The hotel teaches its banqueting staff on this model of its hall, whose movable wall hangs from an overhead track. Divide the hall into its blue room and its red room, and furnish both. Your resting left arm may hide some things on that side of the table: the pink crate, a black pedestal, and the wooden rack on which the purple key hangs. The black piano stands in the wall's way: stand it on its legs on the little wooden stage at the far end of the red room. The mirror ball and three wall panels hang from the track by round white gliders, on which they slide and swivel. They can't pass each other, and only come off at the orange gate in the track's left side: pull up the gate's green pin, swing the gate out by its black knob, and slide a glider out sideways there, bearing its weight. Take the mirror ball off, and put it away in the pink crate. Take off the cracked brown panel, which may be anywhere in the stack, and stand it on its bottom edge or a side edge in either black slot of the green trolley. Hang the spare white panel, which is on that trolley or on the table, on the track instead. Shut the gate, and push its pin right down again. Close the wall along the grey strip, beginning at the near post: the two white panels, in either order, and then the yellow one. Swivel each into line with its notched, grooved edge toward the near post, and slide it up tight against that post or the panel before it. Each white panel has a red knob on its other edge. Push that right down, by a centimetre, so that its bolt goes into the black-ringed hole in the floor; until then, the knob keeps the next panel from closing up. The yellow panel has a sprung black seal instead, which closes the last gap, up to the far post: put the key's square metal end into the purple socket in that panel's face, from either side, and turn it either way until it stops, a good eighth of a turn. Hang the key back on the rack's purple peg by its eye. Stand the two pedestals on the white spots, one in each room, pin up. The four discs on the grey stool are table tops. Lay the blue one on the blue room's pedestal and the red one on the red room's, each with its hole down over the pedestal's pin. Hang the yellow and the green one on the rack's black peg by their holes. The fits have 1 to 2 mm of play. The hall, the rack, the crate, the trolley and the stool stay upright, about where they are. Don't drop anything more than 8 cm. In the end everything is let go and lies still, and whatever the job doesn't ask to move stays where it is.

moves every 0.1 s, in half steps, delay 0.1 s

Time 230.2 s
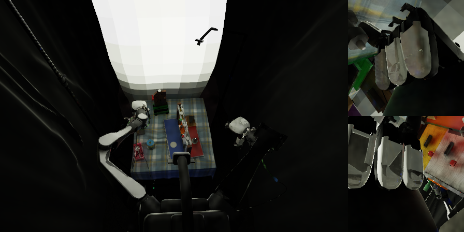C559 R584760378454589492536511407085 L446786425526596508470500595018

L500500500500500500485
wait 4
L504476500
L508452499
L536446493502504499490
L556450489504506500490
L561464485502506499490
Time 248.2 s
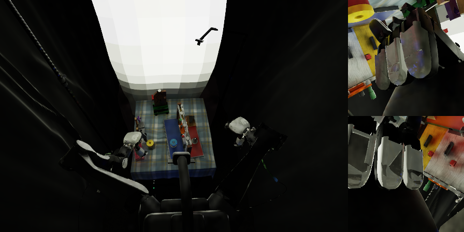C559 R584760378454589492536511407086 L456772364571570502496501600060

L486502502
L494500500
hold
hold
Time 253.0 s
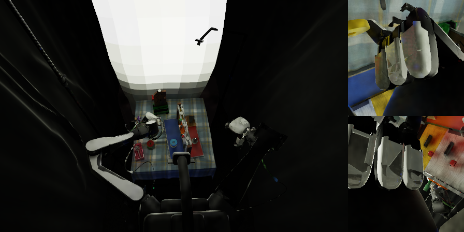C559 R584760378454589492536511407086 L457773388482592464501536593041

L513500531483508531490
L512498530483506531490
L510500528483504531490
L506502526483506531490
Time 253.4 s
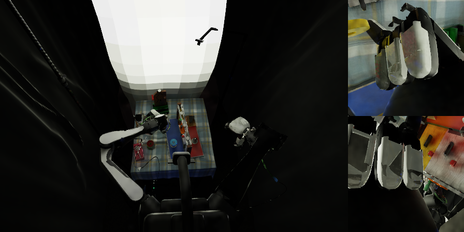C559 R584760378454589492536511407086 L457772392462581456498547588041

L503504523484506528490
L501506519488504522490
L500506515491502519490
L495504509493500514490
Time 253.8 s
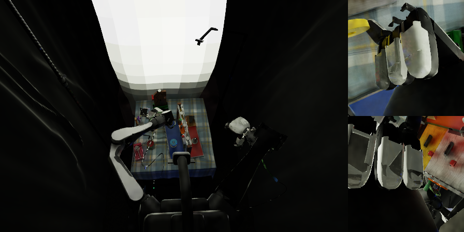C559 R584760378454589492536511407086 L457772397446569451493554584041

L491504504495500509490
L486504502496500506490
L487502499
L491502499
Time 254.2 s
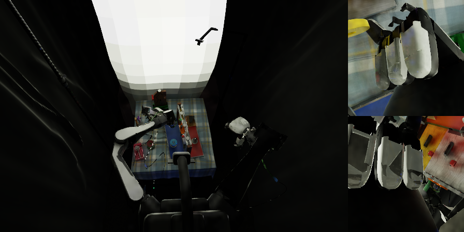C559 R584760378454589492536511407086 L455773398442564449490557582041

hold
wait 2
L492502497
L489504494
L489504494
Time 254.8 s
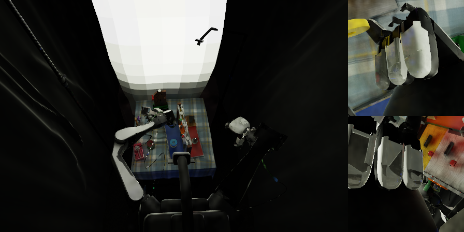C559 R584760378454589492536511407086 L455773397442563449490557582041

L487502495
L488502496
L490500498
L495500498
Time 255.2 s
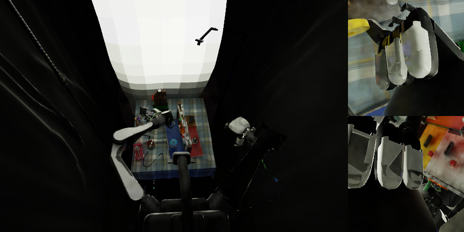C559 R584760378454589492536511407086 L452773396442563448489557581041

hold
hold
hold
L491502499
L484502498
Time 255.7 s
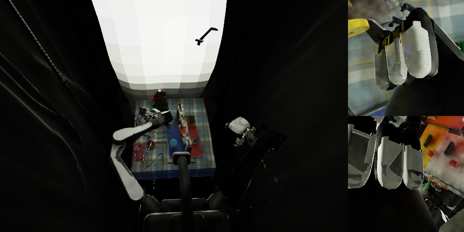C559 R584760378454589492536511407086 L452773396442563448489557581041

L480502498
L484500498
L487502499
L487504499
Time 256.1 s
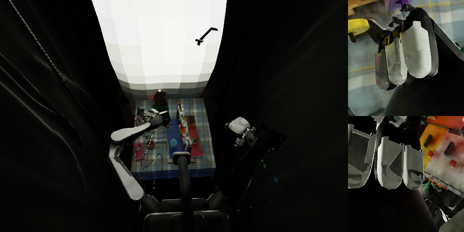C559 R584760378454589492536511407086 L449774396442563448489557581041

L484504498
L488502496
L493502499500500500518
L497502499500500500518
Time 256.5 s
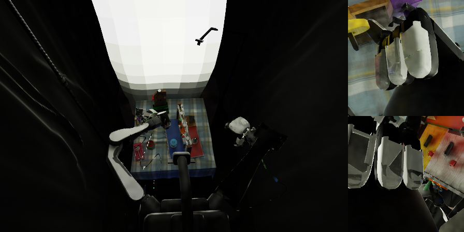C559 R584760378454589492536511407086 L447774395442563448489557581041

L500500500500500500512
L500500500500500500508
L500500500500500500506
L500500500500500500505
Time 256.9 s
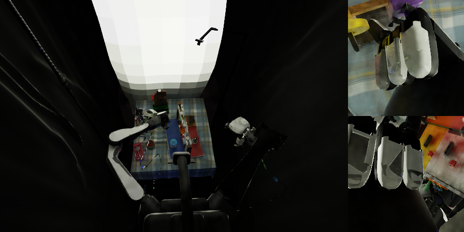C559 R584760378454589492536511407086 L447774395442563448489557581048

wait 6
R475496491504504498500 L511486511
R448496485506508498500 L524474522
R424490473505508502500 L528470525
R420488469503508503500 L530472524
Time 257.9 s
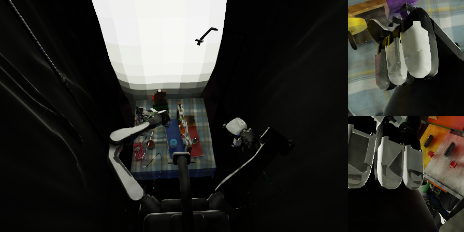C559 R579759377457590497534514407086 L448772397442562447489558581049

R421488466503508503500 L526476520
R446492475502506504500 L516484513
R444492474500506504495 L512470519
R438490472501508502495 L508454525
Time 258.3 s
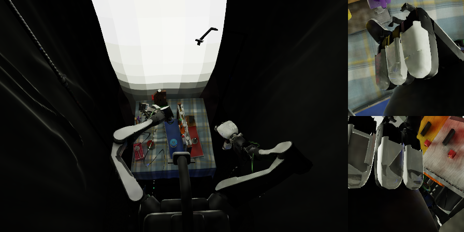C559 R567758372458591502530516406086 L452768400442562448489558581049

R432484472502506506500 L507450527
R428488467498504505500 L502442530
R430486468498504505500 L498436531
R435486473499502509500 L496444528
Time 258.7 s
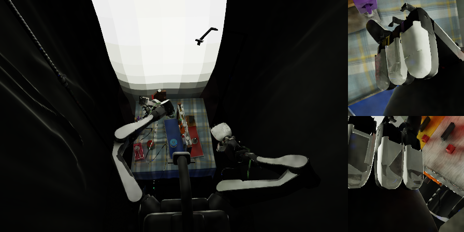C559 R558754369459591507525519405084 L452759405441562448490558581049

R436484471 L496452526
R434478471499500503500 L496456521
R425466471502500506494 L499470513
R419462467501498508494 L500486506
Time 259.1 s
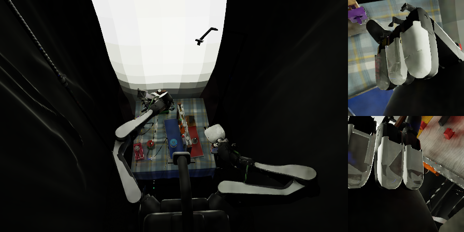C559 R548751365460591509522519405084 L451750410441562448489557581049

R421460466501496508493 L503496501
R419458467500496511495
R431466470499496509500
R427470476499494509495
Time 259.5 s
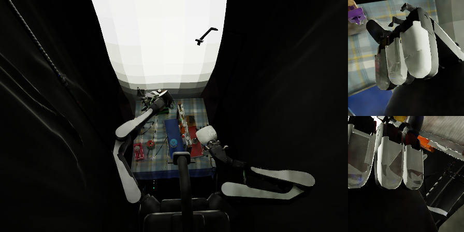C559 R536744359458590510522521405077 L451748410442563448489557582049

R423474482498494505500
R420476484497492503500
R413486489496492500500
R412494498496494495500
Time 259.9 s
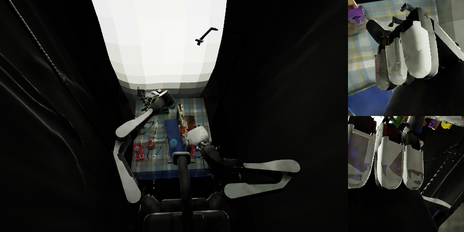C559 R523739356455589507523519405074 L451748410442563448489557582049

R425498501498494494500
R423508502499494492495
R422518505496498491495
R415522505495498489500
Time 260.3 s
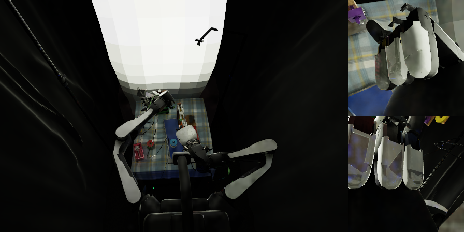C559 R511740357459591505525517405072 L451748410442563448489557582049

R416530502496498491500
R421538503496498491500
R423542502494498492500
R447526503496500495500
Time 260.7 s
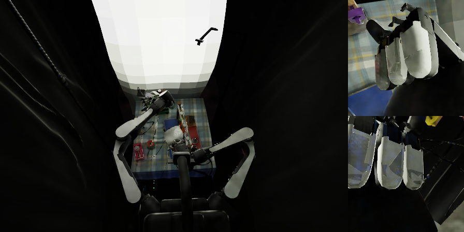C559 R497746358465594502526512404070 L451748410442563448489557582049

R453530507496500495500
R453542513496500495500
R443556515495500493500
R460538508
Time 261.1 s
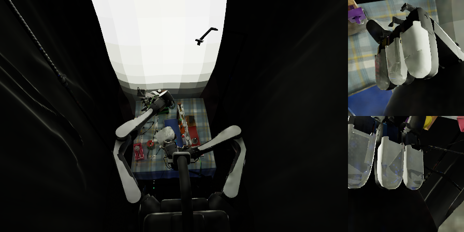C559 R488752360468595500525509404070 L451748410442563448489557582049

R466540512495498498494
R466550523495498498494
R463566531494498496500
R475544519
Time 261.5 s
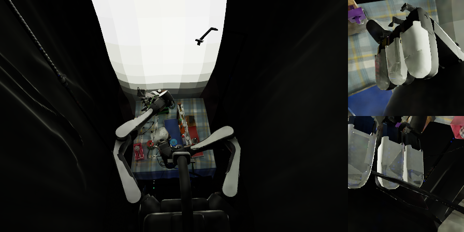C559 R481761363470595497527505404066 L451748410442563448489557582049

R484540520497498499500
R488540524497498499500
R488546522
R493540520497500497500
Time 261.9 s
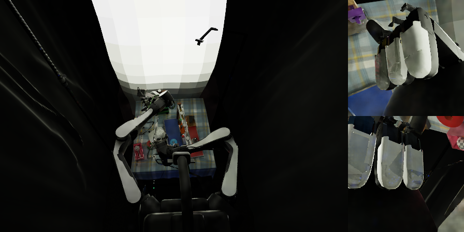C559 R478770368472596494528502404065 L451748410442563448489557582049

R492530516
R494518511
R496516510
R497516508497498499500
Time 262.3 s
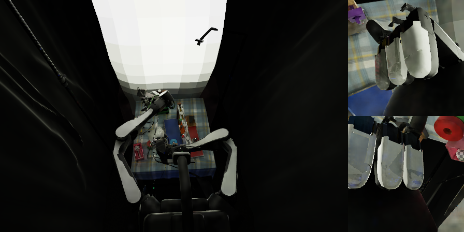C559 R477774370473596493528501404065 L451748410442563448489557582049

R499516507
R499514507
R499516507
R499518507
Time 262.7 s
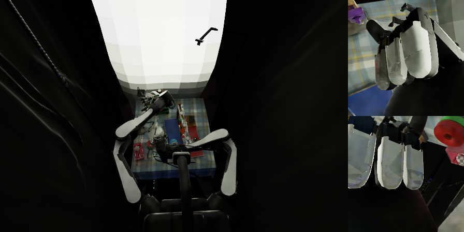C559 R477777371473596492529500404065 L451748410442563448489557582049

R498512505
R499506503
hold
hold
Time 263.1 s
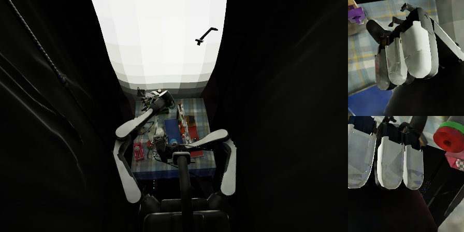C559 R477778372473596492529500404065 L451748410442563448489557582050

hold
R475496502499500503500
R457494505498500505500
R457492505496498506500
R460494504499498507500
R467498503
